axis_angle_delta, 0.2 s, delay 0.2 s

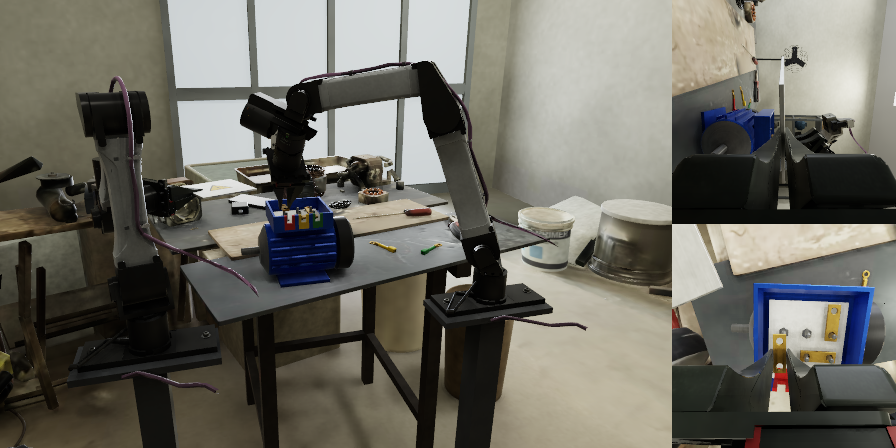R 266 38 175, 61 4 -79, 3 -100 -3, 15. L 352 221 188, 64 -77 -1, 2 1 100, 4. Camera -779 217 484, 91 -26 -32, -27 -96 0

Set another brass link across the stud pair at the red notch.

right position: 0.6 -0.3 0.3; rotation: 0.15 -0.79 -0.60 3.7; gripper: 0.0
left position: 0.0 0.0 0.0; rotation: 0.21 0.76 -0.61 0.1; gripper: 0.0
